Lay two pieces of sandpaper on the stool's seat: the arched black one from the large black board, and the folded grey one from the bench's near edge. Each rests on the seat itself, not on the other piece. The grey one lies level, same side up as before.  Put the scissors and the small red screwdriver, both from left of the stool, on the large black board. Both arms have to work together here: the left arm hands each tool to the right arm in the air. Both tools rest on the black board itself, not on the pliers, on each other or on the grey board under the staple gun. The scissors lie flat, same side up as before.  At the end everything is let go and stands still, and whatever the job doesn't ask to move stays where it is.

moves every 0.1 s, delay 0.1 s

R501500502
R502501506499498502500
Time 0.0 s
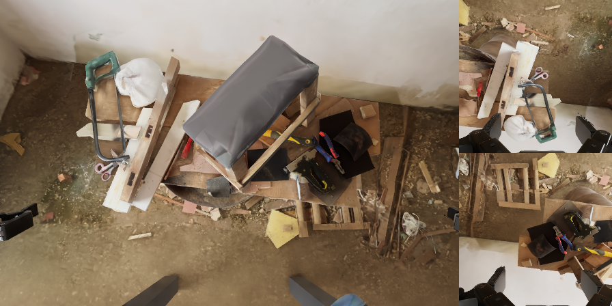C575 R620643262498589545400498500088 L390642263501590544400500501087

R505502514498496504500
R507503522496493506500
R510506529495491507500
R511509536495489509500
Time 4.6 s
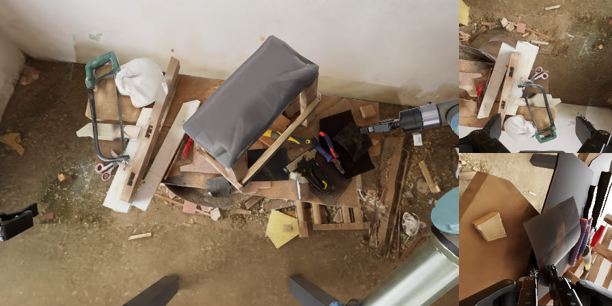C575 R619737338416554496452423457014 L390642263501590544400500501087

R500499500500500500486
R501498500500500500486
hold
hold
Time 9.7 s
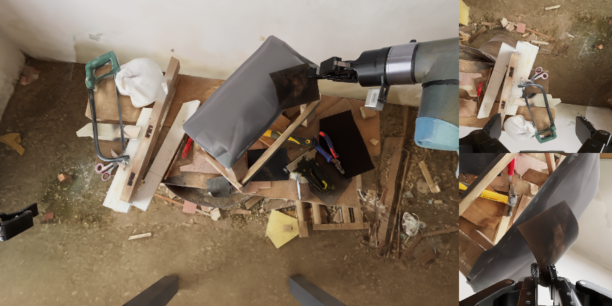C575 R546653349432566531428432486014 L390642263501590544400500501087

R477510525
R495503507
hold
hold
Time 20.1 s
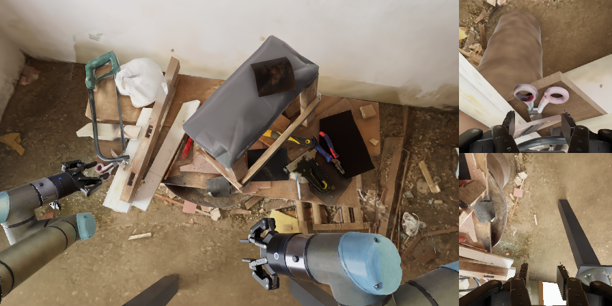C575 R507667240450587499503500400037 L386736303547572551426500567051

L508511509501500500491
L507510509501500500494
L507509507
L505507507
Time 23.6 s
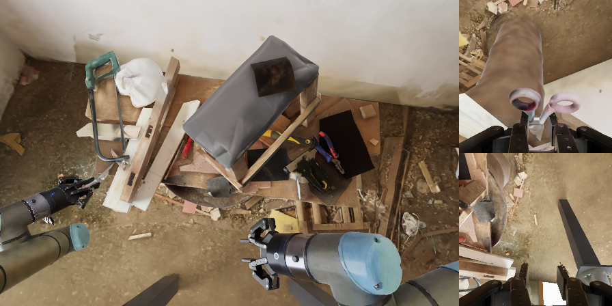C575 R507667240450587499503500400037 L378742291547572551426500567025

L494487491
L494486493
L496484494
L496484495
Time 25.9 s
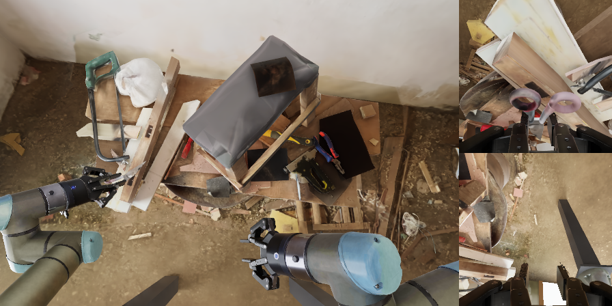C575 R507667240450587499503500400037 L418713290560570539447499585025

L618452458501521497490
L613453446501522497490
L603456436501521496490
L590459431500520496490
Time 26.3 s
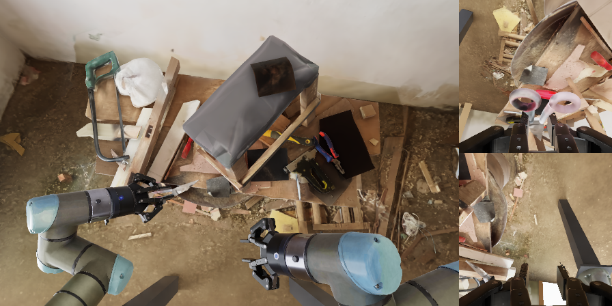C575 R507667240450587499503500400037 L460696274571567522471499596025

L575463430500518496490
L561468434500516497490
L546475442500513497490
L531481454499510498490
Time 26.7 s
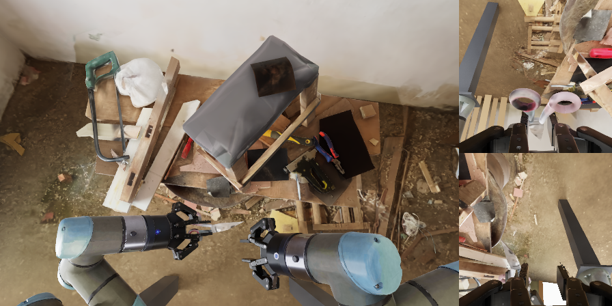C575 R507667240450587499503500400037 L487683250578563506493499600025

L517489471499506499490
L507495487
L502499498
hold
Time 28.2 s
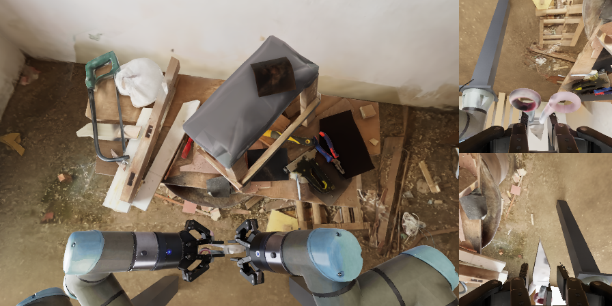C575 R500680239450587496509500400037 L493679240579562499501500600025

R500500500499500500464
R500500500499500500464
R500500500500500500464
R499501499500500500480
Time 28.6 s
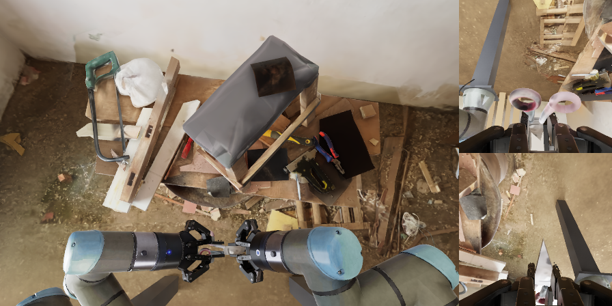C575 R500680240450587495509500400021 L493679240579562499501500600025

R499501499500500500480
R500500499500500500480
hold
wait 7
L500500500500500500517
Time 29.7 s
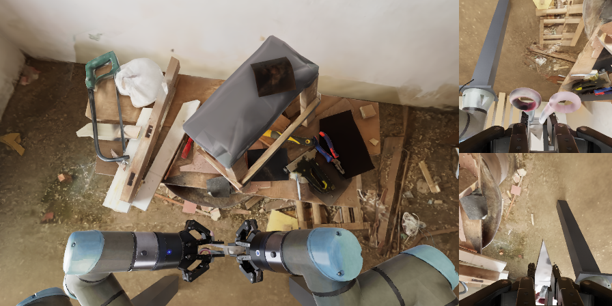C575 R500680240450587496509500400021 L493679240579562499501500600025

L500500500500500500517
L500500500500500500517
L500500500500500500511
hold
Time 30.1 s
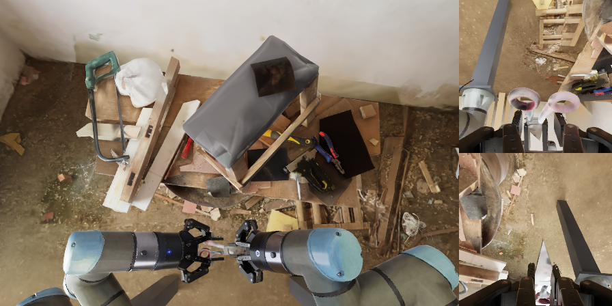C575 R500680239450587496509500400021 L493679240579562499501500600041

hold
L499497499
L497494500
L495489500
L493487500
L493485499
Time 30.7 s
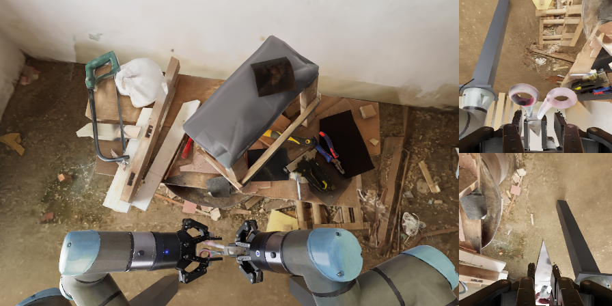C575 R500680239450587496509500400021 L492676240578562499500500600041

L492486499
L494488500
L495490500
L498494500
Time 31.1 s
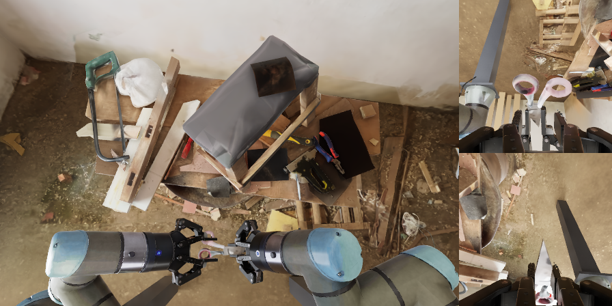C575 R500680239450587495509500400021 L490672240578562499500500600041

L499497499
hold
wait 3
R505503507500502500490
R519510527499508501490
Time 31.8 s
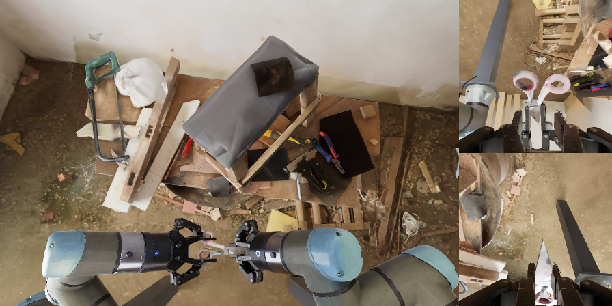C575 R500680240450587496509500400021 L489671240579562499500500600041

R540519553500517503490
R563528574500524504490
R583533581500529504490
R597535578500531504490
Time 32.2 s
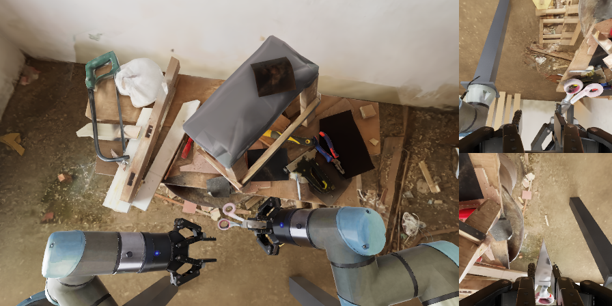C575 R516687259447585507488500401021 L489671240579562499501500600041

R602533566501531504490
R596529551502528504490
R580523535501522503490
R552515520501514502490
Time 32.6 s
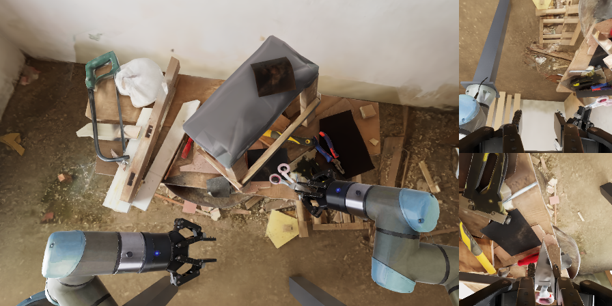C575 R552698282449582527452500412021 L489671240579562499501500600041

R524507508500506501490
R506502502
hold
hold
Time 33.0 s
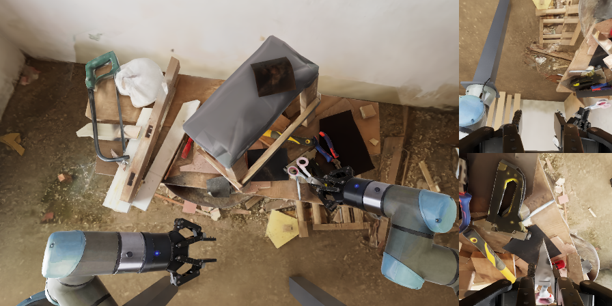C575 R561701285451581532445499417021 L489671240579562499501500600041

hold
R504501507500502500490
R514507524500506500490
R529517547500512501490
R544528565500517502490
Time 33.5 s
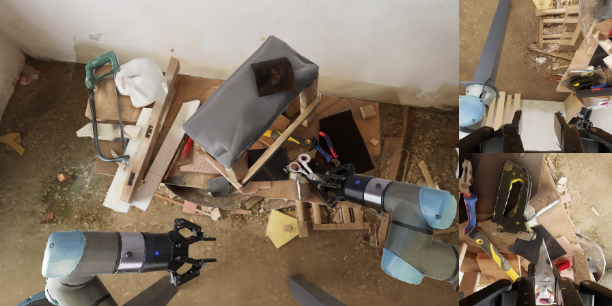C575 R564702290452581534441499419021 L489671240579562499501500600041

R555539574500521503490
R562547575500522503490
R562553568501522503490
R557552557501520503490
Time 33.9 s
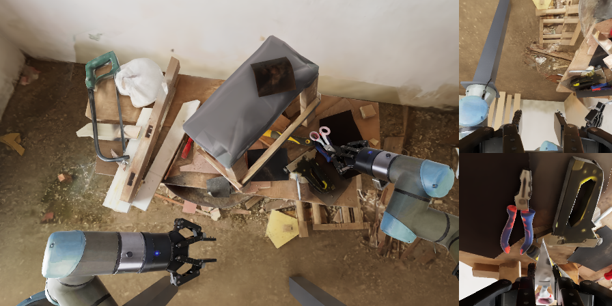C575 R584717316459579545423497436021 L489671240579562499501500600041

R546546542501516503490
R531530526500510502490
R514514510500505501490
R504503502
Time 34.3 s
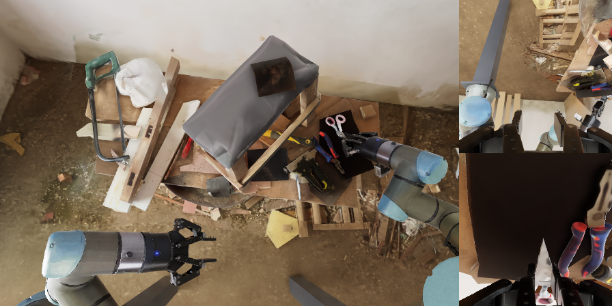C575 R599731330466578553413495451021 L489671240579562499501500600041

hold
hold
hold
R501504500
R501506500
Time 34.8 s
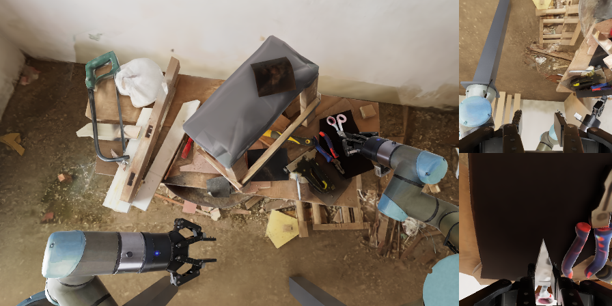C575 R599731330466578553412495452021 L489671240579562499501500600041

R502510501
R503510501
R503508501
R502506501
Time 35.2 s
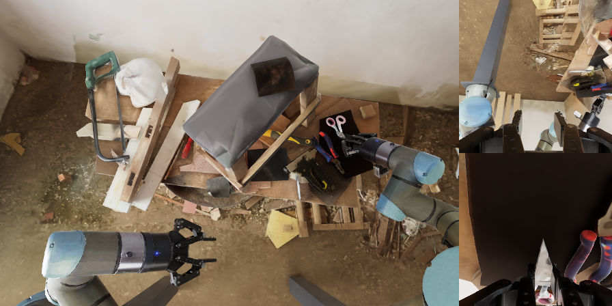C575 R600735331466578553412495452021 L489671240579562499501500600041

R501506501
R500507501
R500506501
R500504501500499500515
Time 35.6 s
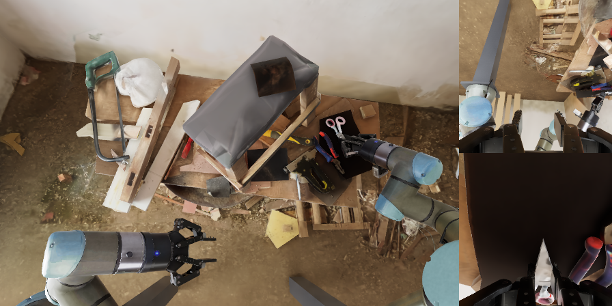C575 R600737331466578553412495452021 L489671240579562499501500600041

R500502500500499500515
R500500500500499500515
R500500500500500500509
hold
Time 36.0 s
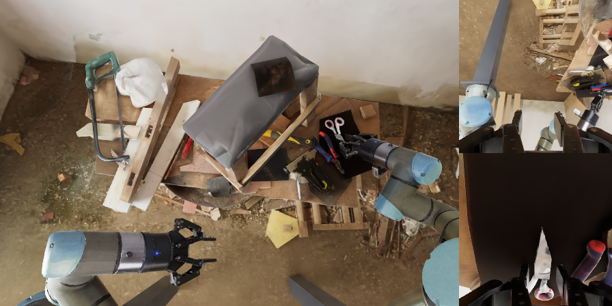C575 R600738331466578553413495452036 L489671240579562499501500600041

hold
R499498500
R499495500
R500491500
R500488500
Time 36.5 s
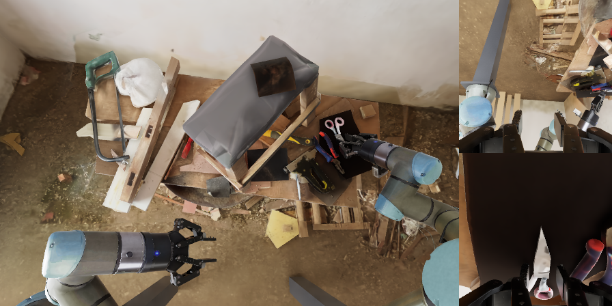C575 R600737331466578553413495452036 L489671240579562499501500600041

R500487501
R500487501
R500489501
R500491501
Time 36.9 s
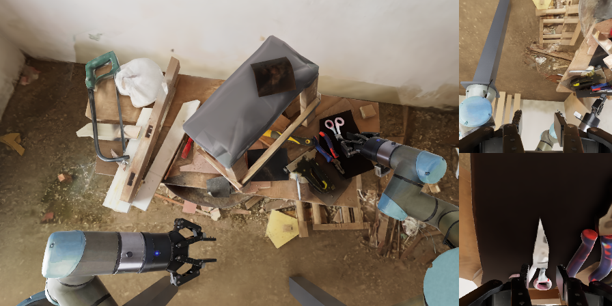C575 R600733331466578553413494452036 L489671240579562499501500600041

R500494501
R500496501
hold
hold
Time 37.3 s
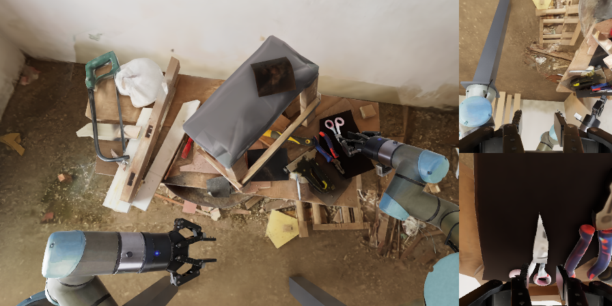C575 R600732331466578553413495452036 L489671240579562499501500600041

hold
R496497499
R486490494500496499500
R469480485499491498500
R452469474499486497500
R438462463498482497500
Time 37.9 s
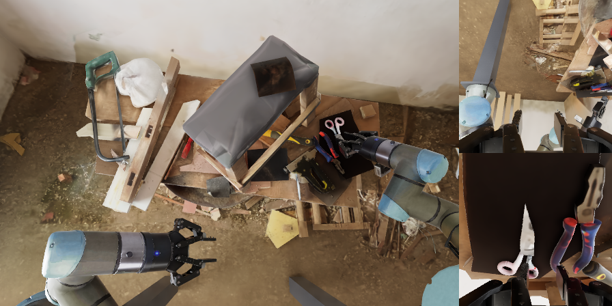C575 R593727328464579550416496446036 L489671240579562499501500600041

R429457450498479496500
R423455437498476496500
R421454424499474495500
R422457413499472495500
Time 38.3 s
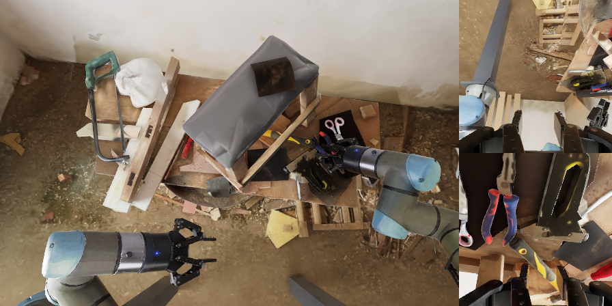C575 R568711309456582537433498426036 L489671240579562499501500600041

R427460404499471495500
R434466397499471496500
R444472394499472497500
R454478395500474497500
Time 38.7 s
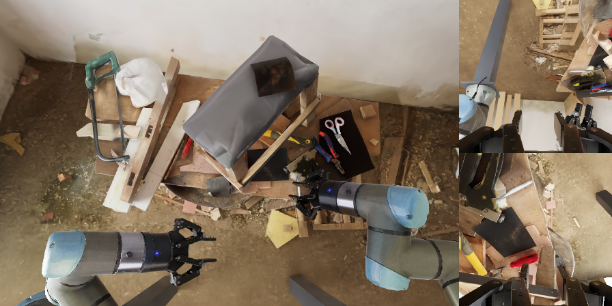C575 R542697274450585519464500407036 L489671240579562499501500600041

R464484401500476498500
R474489411500479498500
R482494426499482499500
R489497444500487499500
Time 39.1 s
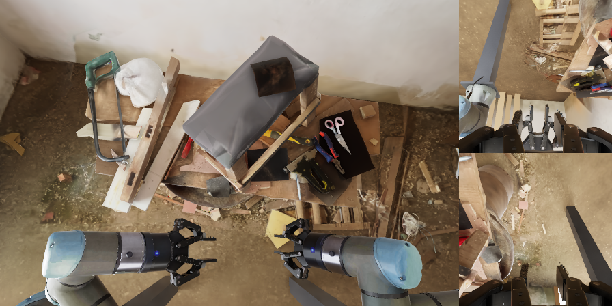C575 R529691239449586504493500400036 L489671240579562499501500600041

R494499465500492499500
R498500484500496500500
R499501496
hold
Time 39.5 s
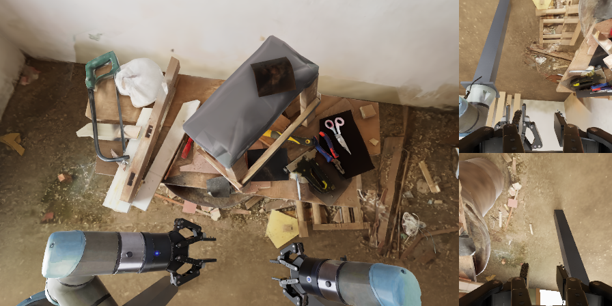C575 R527690227450587499503500400036 L489671240579562499501500600041

hold
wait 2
L500504507499498501500
L499516525497490503500
L496533552495479507500
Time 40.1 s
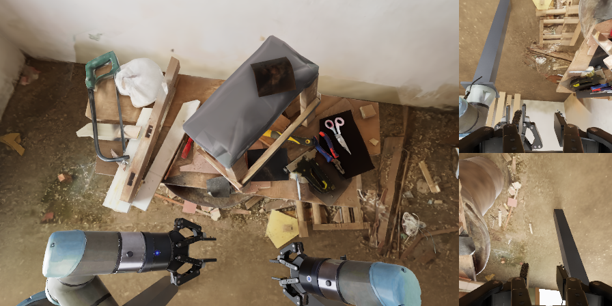C575 R527690227450586498503500400036 L489672241578562500499501600041

L490551577492469510500
L480564594490462511500
L468574601490456510500
L456579600491453509500
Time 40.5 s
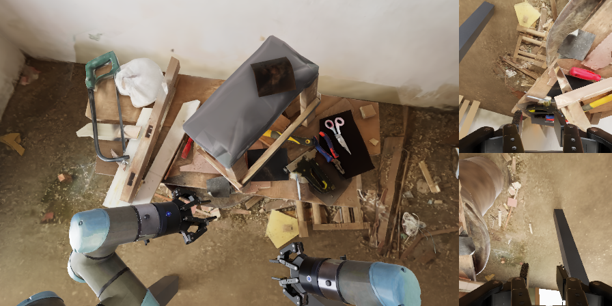C575 R527691227450586498503500400036 L485691269566572522460509591041

L446580593493453508500
L440575581495456507500
L441566565497461505500
L451551546498470504500
